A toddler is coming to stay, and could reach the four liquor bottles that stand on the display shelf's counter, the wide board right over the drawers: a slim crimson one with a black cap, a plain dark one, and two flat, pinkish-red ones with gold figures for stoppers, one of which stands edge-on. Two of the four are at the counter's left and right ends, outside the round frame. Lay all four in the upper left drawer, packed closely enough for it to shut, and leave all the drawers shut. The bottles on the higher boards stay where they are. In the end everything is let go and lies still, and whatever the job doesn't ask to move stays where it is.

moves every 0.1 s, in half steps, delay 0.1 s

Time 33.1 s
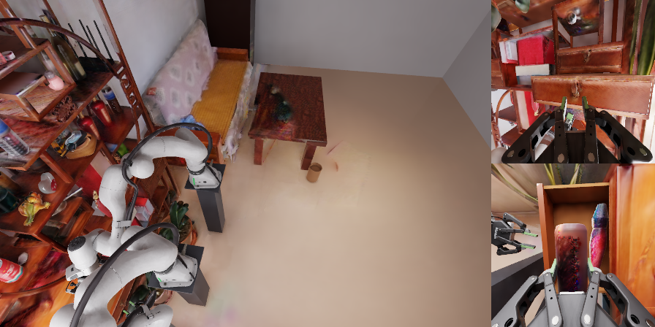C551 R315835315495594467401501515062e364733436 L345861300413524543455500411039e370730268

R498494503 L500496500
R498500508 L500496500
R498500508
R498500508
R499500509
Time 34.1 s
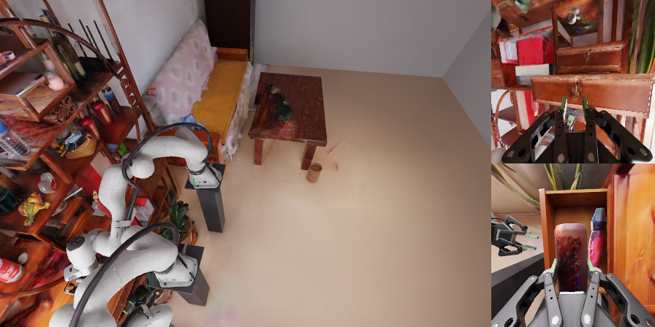C551 R314835315495594467401500515062e364732436 L345861300413524543456500410039e370730268

hold
hold
hold
hold
hold
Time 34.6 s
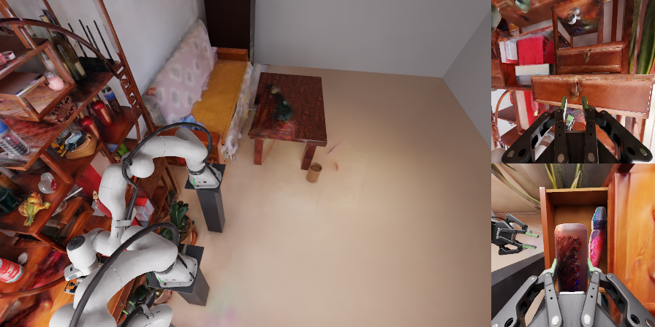C551 R314835316495594467401500515062e364731436 L345861300413524543456501410039e370730268

hold
L493502505
L484504507
L474508513
L464510518
L462512522
L464512523
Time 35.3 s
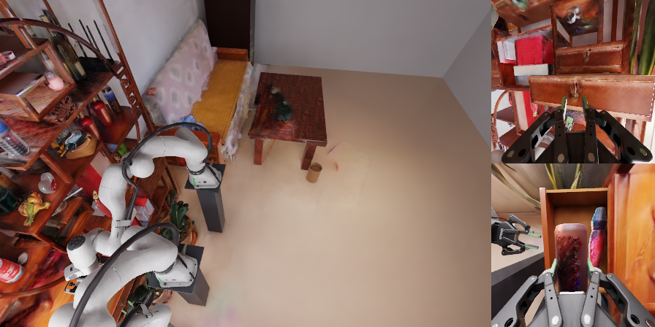C551 R314835315495594467401500515062e364731436 L342861301413524543456501410039e369730268

L470510520
L476510518
L485508514
L490508510
L493506508
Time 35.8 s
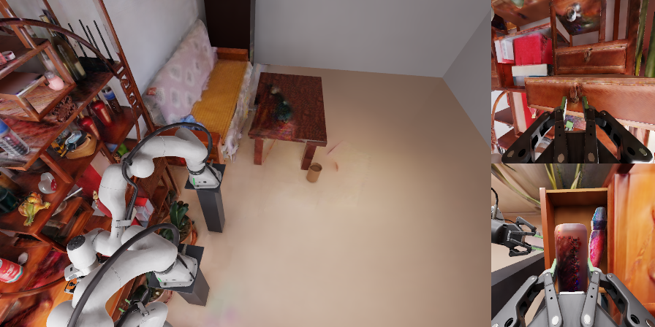C551 R314835315495594467401500515062e364731436 L338862303413524543456501410039e367730269

L493506508
L493506508
L493506508
L495506509
L498506508
L500504504
L501504503
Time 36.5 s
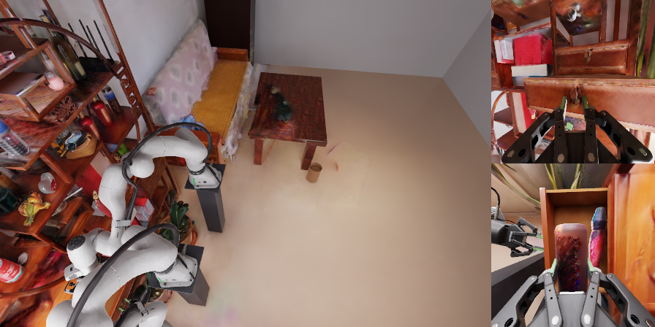C551 R314835315495594467401500515062e364731436 L337862304413524543456501410039e367730269

hold
hold
hold
R502526497 L501502498497500501462
R501550494 L501500498497502501462
R502582492 L501500498497502501465
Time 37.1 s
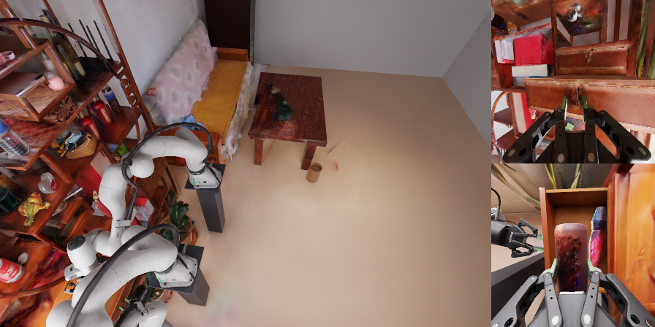C551 R315836316495594467401500515062e364733436 L337863304413524543456501410025e366730269

R503606488 L501500498499500502476
R499618481496500502490 L503500502499502502483
R495620476494500503490 L503500502499502502483
R492610477495498504490 L523500500499502502483
R489598480 L543500497
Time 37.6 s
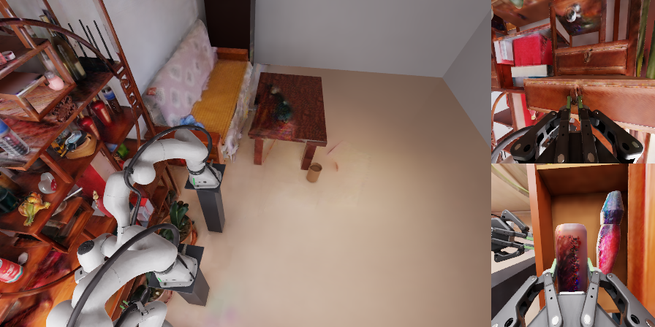C551 R317855316496594466401502516062e364744433 L337863304413524543456500410018e366731269

R484580484499496506490 L543500497
R480564486499496509490 L543500497
R468542488501496522490 L543500497
R459530490504494533490 L543500497
R445520496506496545490 L543500497
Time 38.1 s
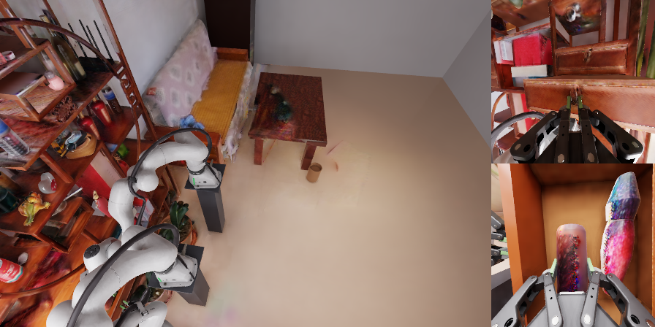C551 R314865315493594466401498517062e366753431 L337863304413524543456500410018e366731269

R437514498508498553490 L543500497
R430508501510498566490 L543500497
R426504504513498574490 L543500497
R430500501513496574490 L543500497
R428496500512496571490 L543500497
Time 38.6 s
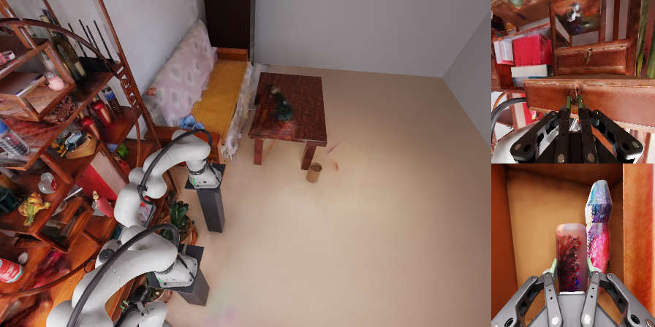C551 R302866317456586473410459515062e375756424 L337863304413524543456500410018e366731269

R429498498508496558490 L543500497
R433500496505494547490 L543500497
R442504497504494533490 L543500497
R445506499504494525490 L543500497
R452506500503494518490 L543500497
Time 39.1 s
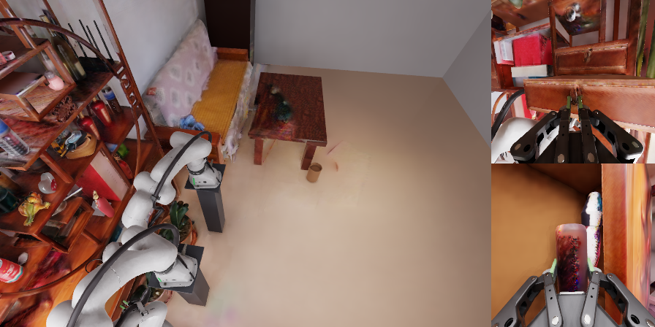C551 R293865318437573475423438513062e382761420 L337863304413524543456500410018e366731269

R458506501504496514490 L543500497
R469506501503496511514 L543500497
R476504505504498509510 L543500497
R490502506504498509510 L543500497
R504500505504498509505 L543500497
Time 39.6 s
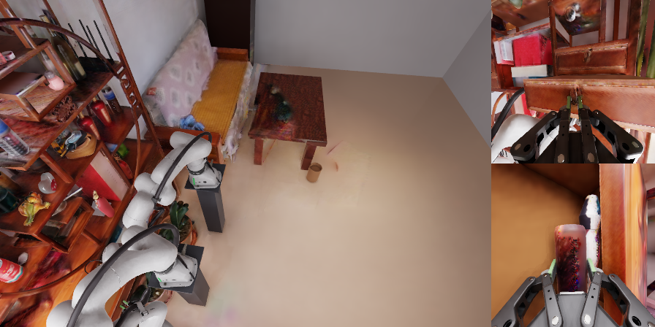C551 R292864316435571473424436513072e382764421 L337863304413524543456500410018e366731269

R515496511506500506500 L543500497
R523490513506500501500 L543500497
R535470516507500492500 L543500497
R544454521507498483500 L543500497
R557434526506498473500 L543500497
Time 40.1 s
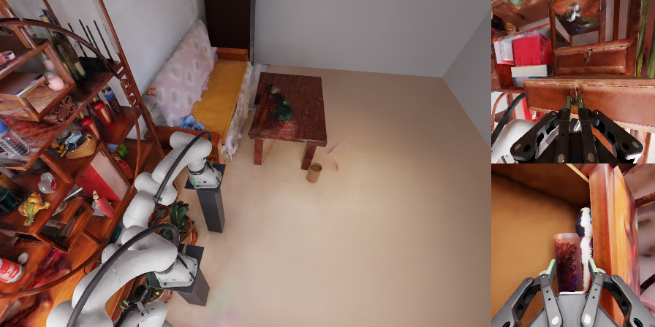C551 R294856312435570471424436515072e383757420 L337863304413524543456500410018e366731269

R566422529508496463500 L543500497
R574420531508496458500 L543500497
R577422535508494454500 L543500497
R569450540510494462500 L543500497
R562478540514494469500 L543500497
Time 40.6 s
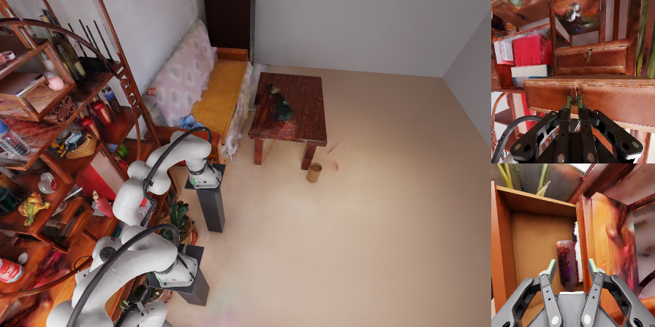C551 R302834310451580467413454519072e381737422 L337863304413524543456500410018e366731269

R550510541516494479500 L543500497
R540532539517494487500 L543500497
R528542535514494492500 L543500497
R523544532513494494500 L543500497
R517540531513494494500 L543500497
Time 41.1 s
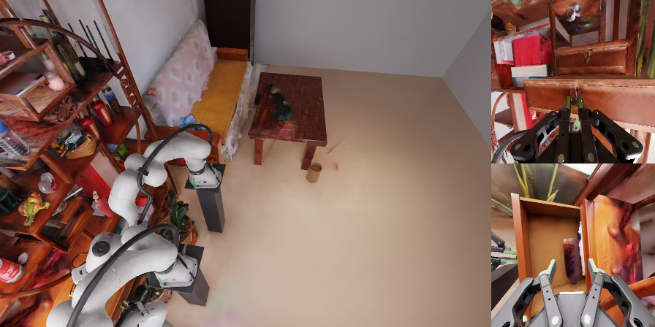C551 R306831311456584467410460518072e379729426 L337863304413524543456500410018e366731269

R515534527512494495500 L543500497
R510528522511496497500 L543500497
R507516516508498498500 L543500497
R505506507 L543500497
L543500497
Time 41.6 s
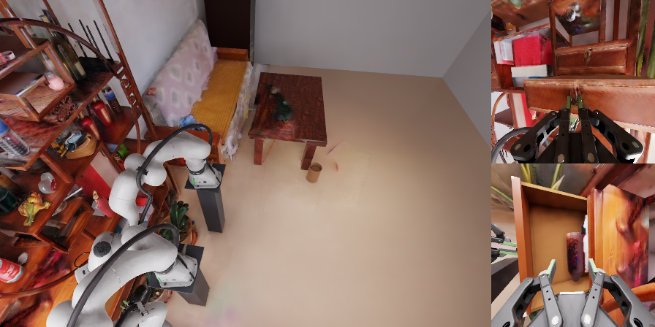C551 R308836315459586471409461513072e379729426 L337863304413524543456500410018e366731269

L543500497
L543500497
L543500497
L543500497
L543500497
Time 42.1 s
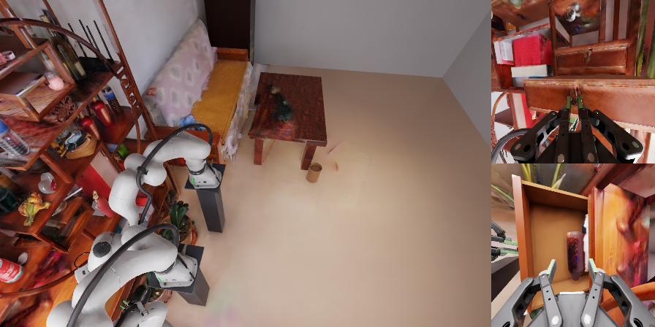C551 R308835315459587471409461513072e379728426 L337863304413524543456500410018e366731269

R514496529508488502519 L543500497
R528488560516476505519 L543500497
R535478596524464507517 L543500497
R537466620527458509507 L543500497
R531456643528452512500 L543500497
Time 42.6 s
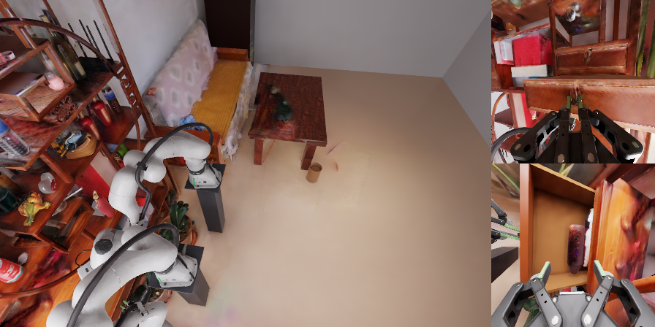C551 R311835324460589476409458496090e379720430 L337863304413524543456500410018e366731269

R527454657531450514500 L543500497
R521452667537450517500 L543500497
R518450672540448519500 L543500497
R514446672544450523500 L543500497
R510442674549450528500 L543500497
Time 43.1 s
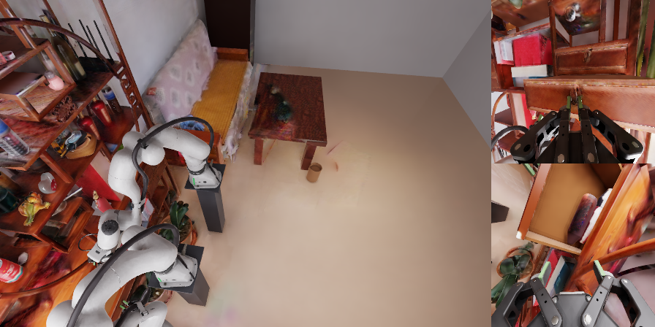C551 R313828353457589486421455458090e382701442 L337863304413524543456500410018e366731269

R507440672554452531500 L543500497
R504436669557454533500 L543500497
R500434660558458536500 L543500497
R496434650559458538500 L543500497
R491436640556460539500 L543500497
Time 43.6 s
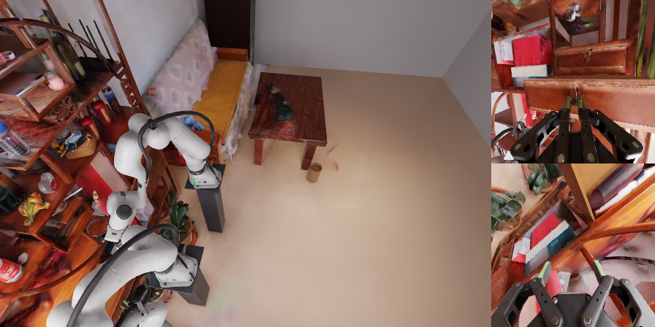C551 R312820385441581504447466422090e391687454 L337863304413524543456500410018e366731269

R487440631553462540500 L543500497
R482444619551464539500 L543500497
R479446608548466537500 L543500497
R475452592543468534500 L543500497
R473458579537472533500 L543500497
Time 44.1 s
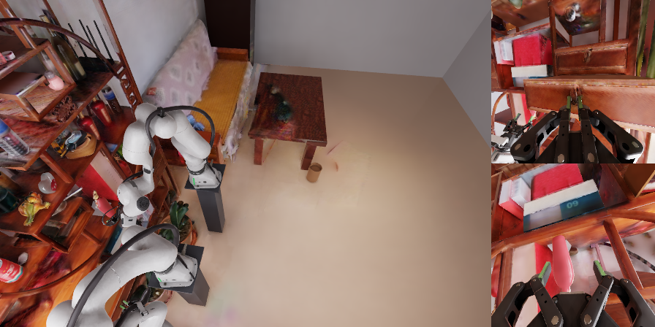C551 R309812411422561515472488405090e397681462 L337863304413524543456500410018e366731269

R468466560528476528500 L543500497
R467472546524480523500 L543500497
R465484521512486516500 L543500497
R461494503504490509500 L543500497
R469496489499492506500 L543500497
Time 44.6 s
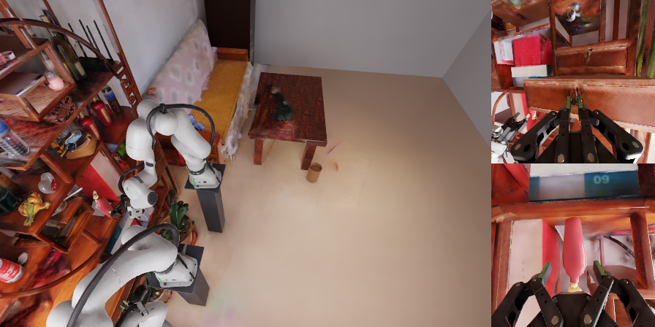C551 R305809422414549516483502401090e399679465 L337863304413524543456500410018e366731269

R474498485495494504500 L543500497
R480500482495496504500 L543500497
R483502481495498501500 L543500497
R483502481495498501500 L543500497
R483502481495498501500 L543500497
R483502481495498501500 L543500497
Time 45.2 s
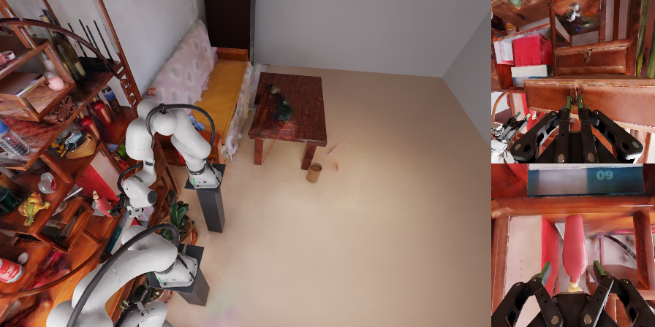C551 R303808422413547515484503401090e398679465 L337863304413524543456500410018e366731269

R487504483 L543500497
R492508486 L543500497
R497510489 L543500497
R500508493 L543500497
R502504497 L543500497
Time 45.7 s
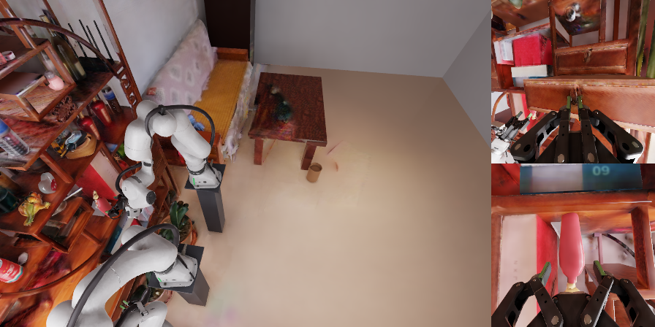C551 R301809420413547514485500401090e397680464 L337863304413524543456500410018e366731269

L543500497
L543500497
R502496501 L543500497
R501496503 L543500497
R501496503 L543500497
R501496503 L543500497
R502496501 L543500497
R502496501 L543500497
R502496501 L543500497
R502496501 L543500497
R502496501 L543500497
R502496501 L543500497
L543500497
L543500497
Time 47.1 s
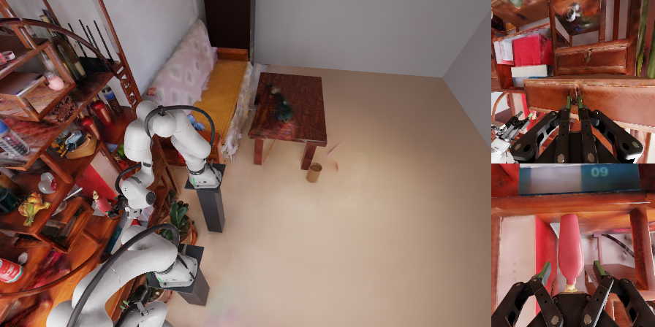C551 R301809420413547513485500401090e397680463 L337863304413524543456500410018e366731269

L543500497
R502500504 L543500497
R502502504 L543500497
R502502504 L543500497
R493510508502496501500 L543500497
R484516512500494500500 L543500497
R468528516 L543500497
R454536520498496499500 L543500497
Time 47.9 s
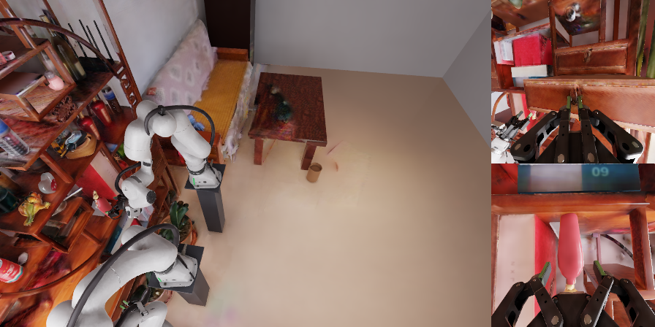C551 R300809421412547511488501401090e396680463 L337863304413524543456500410018e366731269

R443544515 L543500497
R436548507 L543500497
R434548499 L543500497
R437546494 L543500497
R448542491 L543500497
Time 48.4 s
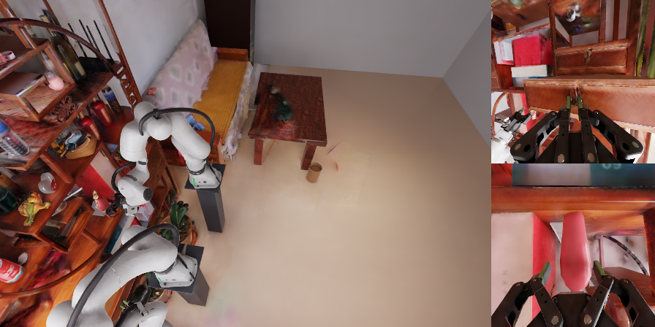C551 R292813425412547510490501401090e392683461 L337863304413524543456500410018e366731269

R455538490 L543500497
R467532490 L543500497
R475526490 L543500497
R480522491 L543500497
R483518493 L543500497
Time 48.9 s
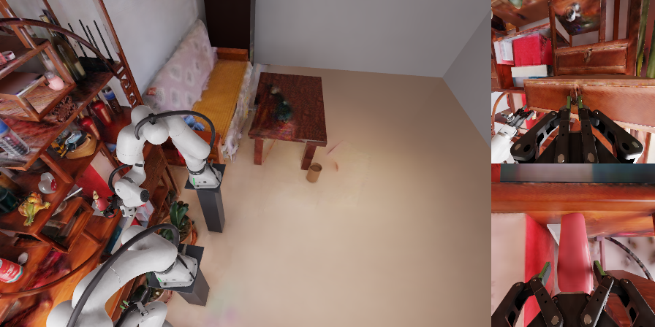C551 R289816425412547510489502401090e389685458 L337863304413524543456500410018e366731269

R483518493 L543500497
R485518494 L543500497
R487516495 L543500497
R491512495 L543500497
R496508495 L543500497
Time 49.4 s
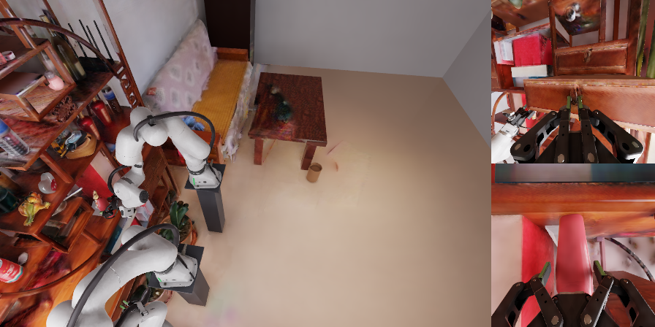C551 R287818424413548510489500401090e388687457 L337863304413524543456500410018e366731269

R498502496 L543500497
L543500497
R503496499 L543500497
R504496500 L543500497
R504496500 L543500497
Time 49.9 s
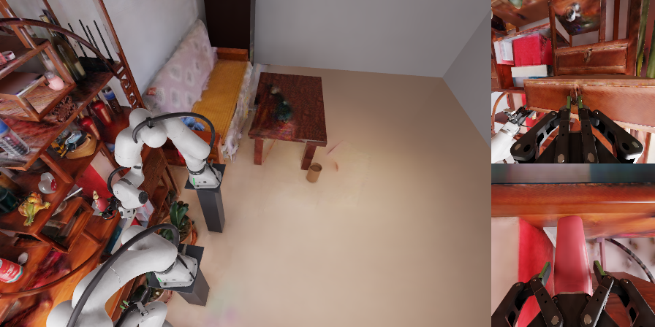C551 R286818423413548510489500401090e387688456 L337863304413524543456500410018e366731269

R503496502 L543500497
R503496502 L543500497
R502496504 L543500497
R503496502 L543500497
R503496502 L543500497
R503496502 L543500497
R503496502 L543500497
R502496504 L543500497
R502496504 L543500497
R502496504 L543500497
R502498504 L543500497
L543500497
L543500497
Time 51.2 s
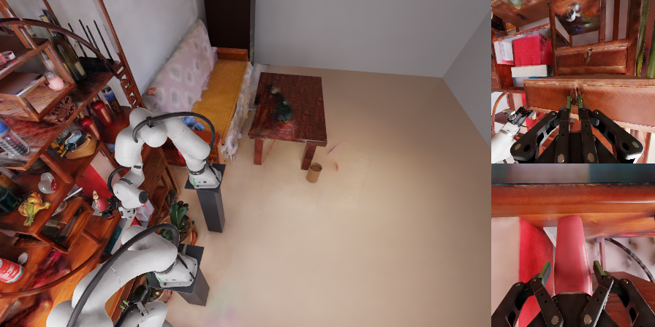C551 R287818424413548510489500401090e387687457 L337863304413524543456500410018e366731269

L543500497
L543500497
L543500497
R498500499502500501460 L543500497
R498500499502500501460 L543500497
R498500499502500501460 L543500497
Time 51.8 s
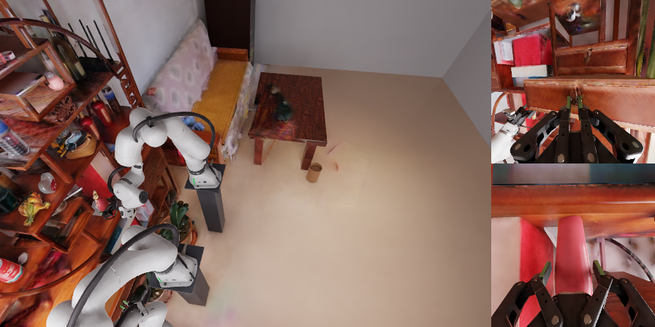C551 R287818424413548510489500401078e387687457 L337863304413524543456500410018e366731269

R498500499502500501460 L543500497
R498500499502500501460 L543500497
R498500499502500501460 L543500497
R498500499502500501460 L543500497
L543500497
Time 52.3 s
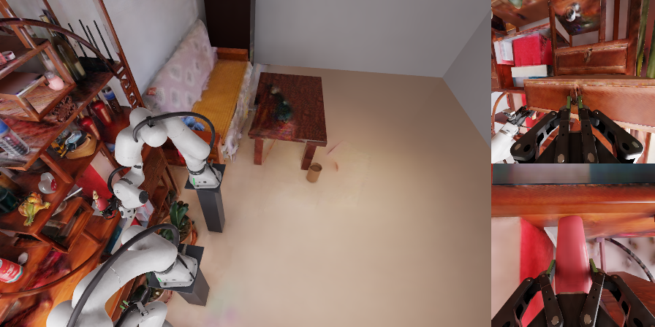C551 R287818424413548510489500401072e387687457 L337863304413524543456499410018e366731269

L543500497
L543500497
L543500497
L543500497
L543500497
R497486501500502504490 L543500497
R497474501500502507490 L543500497
R500458500499502509490 L543500497
R500444500500502512490 L543500497
R505436496498502511490 L543500497
R513430494498500508490 L543500497
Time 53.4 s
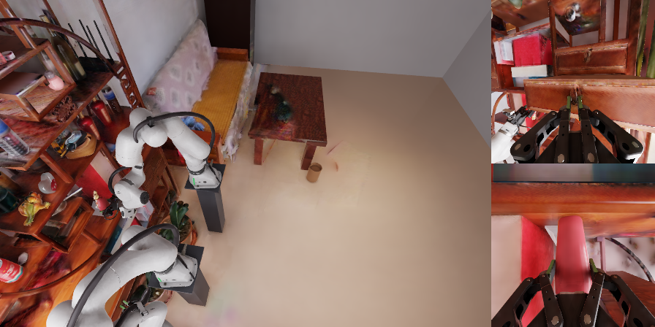C551 R287817424411545511489502401072e388687457 L337863304413524543456499410018e366731269

R533430491496500507490 L543500497
R549432491496500507490 L543500497
R569428484489504503490 L543500497
R584422479480508498490 L543500497
R591424467470512492490 L543500497
